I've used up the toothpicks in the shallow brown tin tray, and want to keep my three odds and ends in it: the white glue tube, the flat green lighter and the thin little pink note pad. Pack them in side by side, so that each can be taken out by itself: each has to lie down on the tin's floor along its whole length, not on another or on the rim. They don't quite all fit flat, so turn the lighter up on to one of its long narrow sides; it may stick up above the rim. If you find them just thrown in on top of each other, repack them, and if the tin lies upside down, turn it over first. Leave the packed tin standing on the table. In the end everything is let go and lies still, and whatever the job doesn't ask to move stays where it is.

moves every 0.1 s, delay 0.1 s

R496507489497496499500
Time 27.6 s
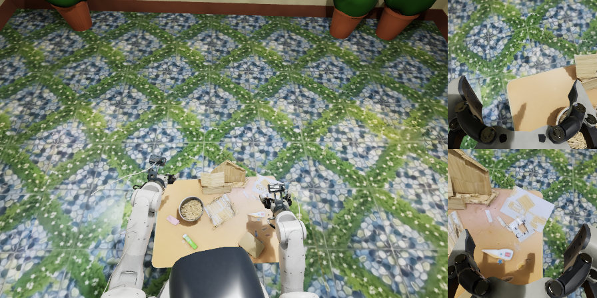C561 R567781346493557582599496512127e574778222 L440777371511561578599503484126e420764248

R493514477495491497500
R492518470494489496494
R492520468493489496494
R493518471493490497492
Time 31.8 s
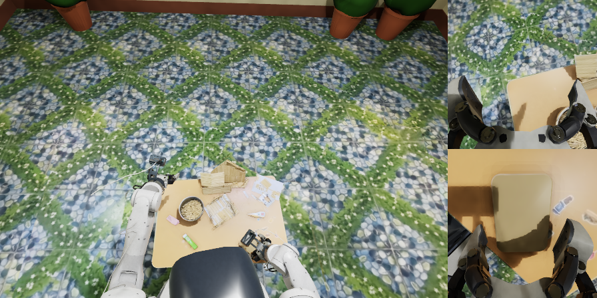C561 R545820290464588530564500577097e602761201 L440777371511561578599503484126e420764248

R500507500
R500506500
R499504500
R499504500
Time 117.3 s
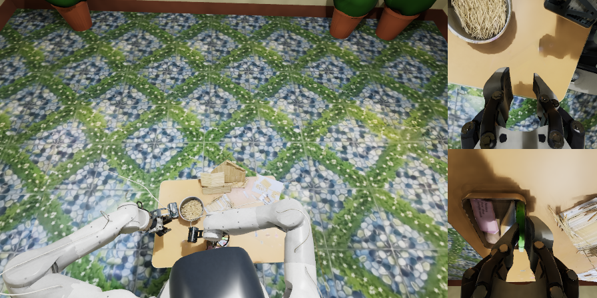C561 R500819300501600500508500600006e567715300 L450794308547588505530489405029e374699254

hold
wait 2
R500500500500500500514
R500500500500500500507
hold
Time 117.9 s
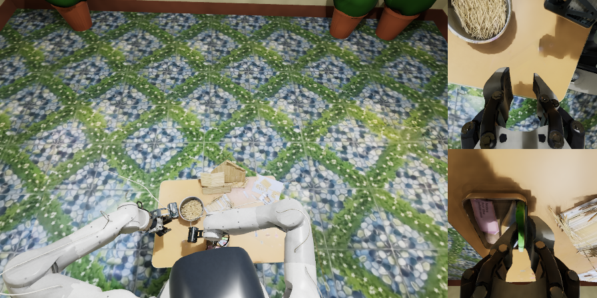C561 R500819299500600500507500600014e567715300 L450794308547588505530489405029e374699254

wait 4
R500499500
R500498500
R500493500
R500489499
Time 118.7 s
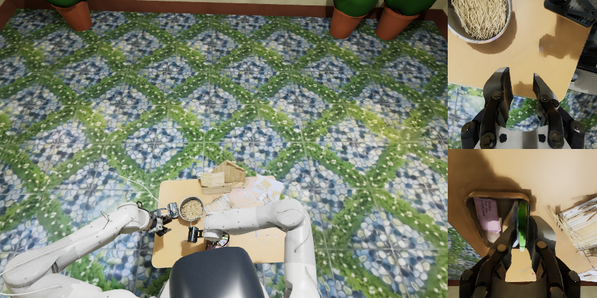C561 R500818300501600500507500600013e568714300 L450794308547588505530489405029e374699254

R506483501501501502500
R512480501501501504500
R522480503501501507511
R529483503501502509511
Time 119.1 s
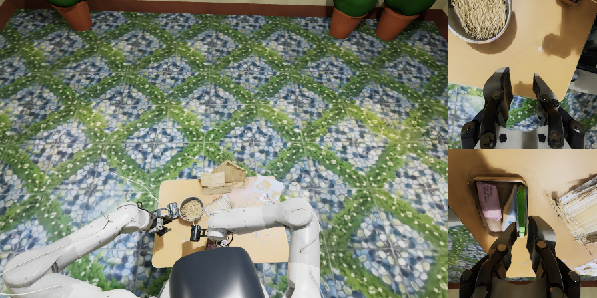C561 R504812300496600501509499600015e575710299 L450794308547588505530489405029e374699254

R530487502500502508508e552496486
R530488501500501508512e552498481
R530487501500502510510
R533487502501503510506
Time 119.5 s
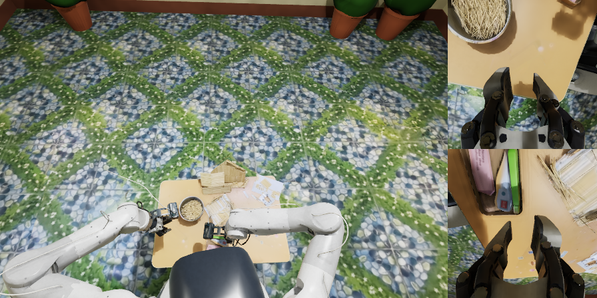C561 R517806301482598503511499599032e598707290 L450794308547588505530489405029e374699254

R534487502501503510511
R534487502501502510511
R534487503501503510507
R533487503500503510508e542507451
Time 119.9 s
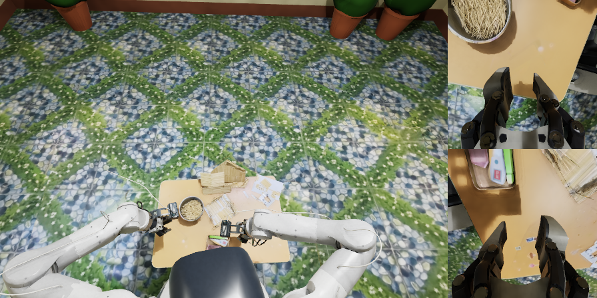C561 R531801302468595506515499599043e616706275 L450794308547588505530489405029e374699254

R530489503500503509507e535509452
R524490503501503508505
R519492502501502506500
R511495501500501503500
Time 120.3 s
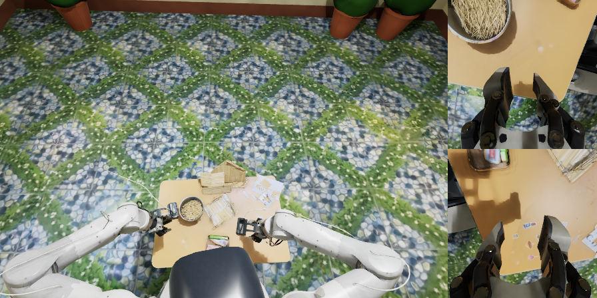C561 R541797303459591508517499598049e627708259 L450794308547588505530489405029e374699254

R509496501500501503500
R510495501501501503500
R511496502501501503500
R507496501
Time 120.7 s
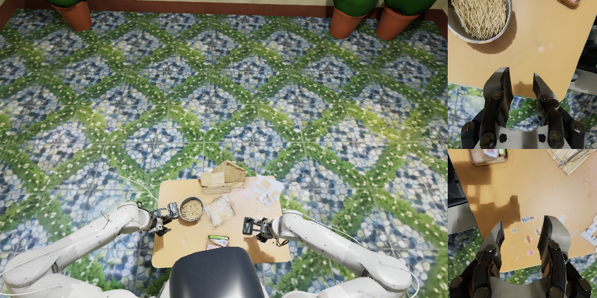C561 R545795303455589509518499598049e630710252 L450794308547588505530489405029e374699254

R507497502500501502500
R507497502500501502500
R508498502500501502500
R507498501500500502500
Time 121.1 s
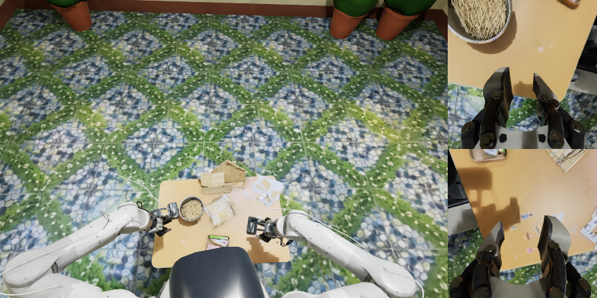C561 R548795303453588509519500598049e631710248 L450794308547588505530489405029e374699254

R504498501
hold
hold
hold
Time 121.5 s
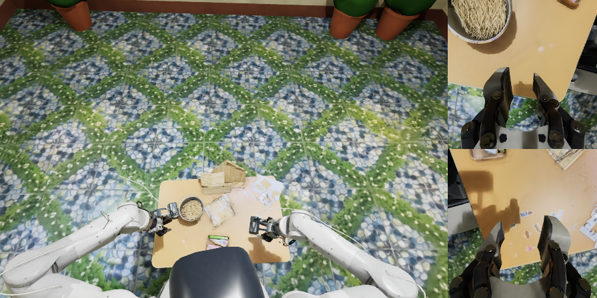C561 R549794303451587509519500598049e632711246 L450794308547588505530489405029e374699254

hold
hold
hold
hold
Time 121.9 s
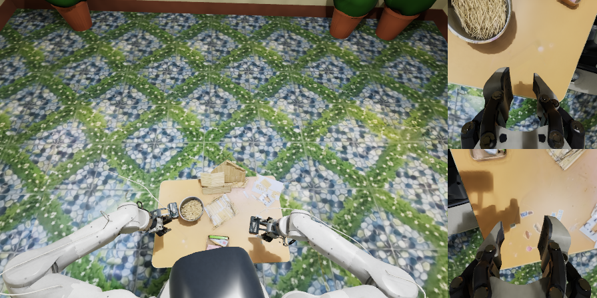C561 R549794303451587509519500598049e632711246 L450794308547588505530489405029e374699254

hold
hold
hold
hold
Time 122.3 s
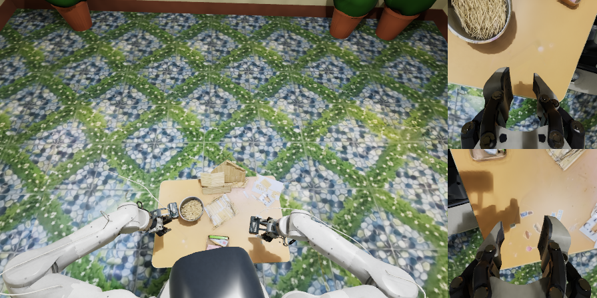C561 R549794303451587509519500598049e632711246 L450794308547588505530489405029e374699254

hold
hold
hold
hold
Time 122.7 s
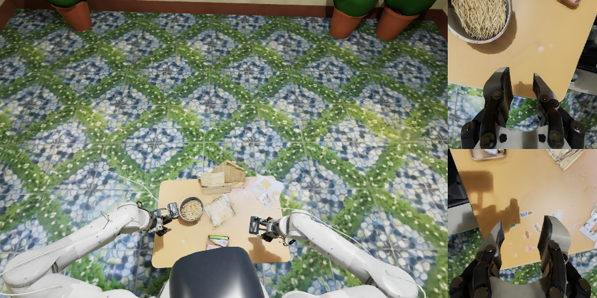C561 R549794303451587509519500598049e632711246 L450794308547588505530489405029e374699254

done
